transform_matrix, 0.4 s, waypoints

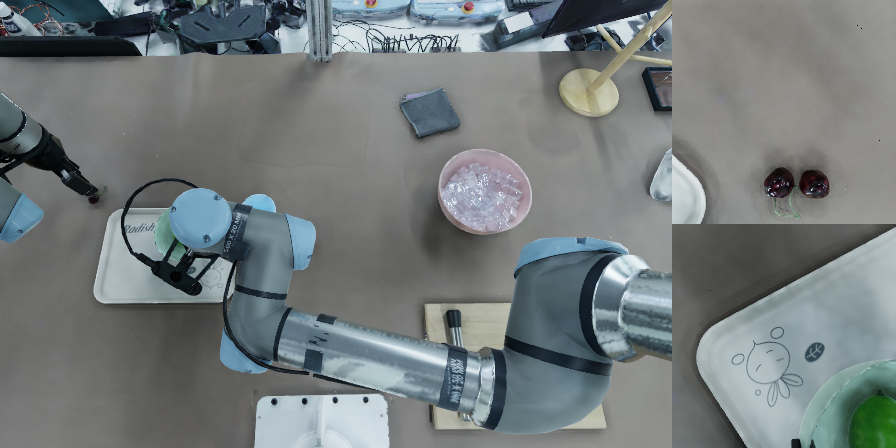R 417 219 84, 16 26 -95, 48 82 30, 4. L 585 531 65, 0 0 -100, 73 69 0, 76. Camera 198 -31 823, 34 -1 -94, -2 -100 0
right matrix: -0.861 0.485 0.156 0.417 0.509 0.820 0.260 0.219 -0.002 0.303 -0.953 0.084; gripper: 0.004
left matrix: -0.685 0.728 0.003 0.585 0.728 0.685 -0.002 0.531 -0.004 0.000 -1.000 0.065; gripper: 0.076

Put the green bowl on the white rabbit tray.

right matrix: -0.860 0.485 0.155 0.417 0.510 0.821 0.257 0.218 -0.003 0.300 -0.954 0.068; gripper: 0.000
left matrix: -0.686 0.727 0.004 0.585 0.727 0.686 -0.002 0.531 -0.004 0.001 -1.000 0.065
